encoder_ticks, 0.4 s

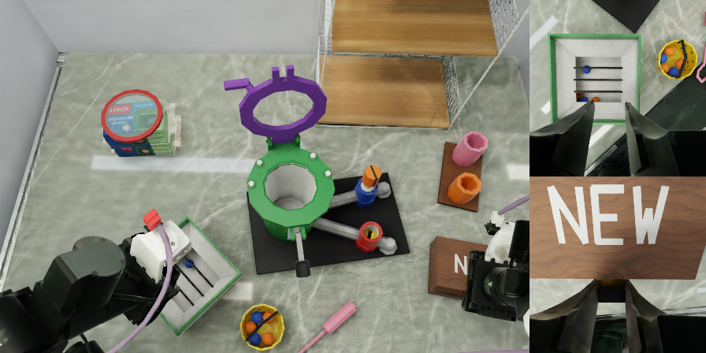R joints -16 60 33 -48 -2 -7, 158 -349 50, 26 -4 -96, -16 -99 0, 26. L joints -44 41 52 -56 0 0, 143 170 204, 51 -49 -71, -68 -73 0, 31. Camera 6 -4 869, 43 5 -90, 5 -100 -3
1861,2736,2427,1501,2030,1971,26,1544,2514,2642,1408,2053,2048,31

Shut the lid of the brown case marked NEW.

1856,2740,2384,1537,2031,1964,24,1544,2514,2642,1408,2053,2048,30
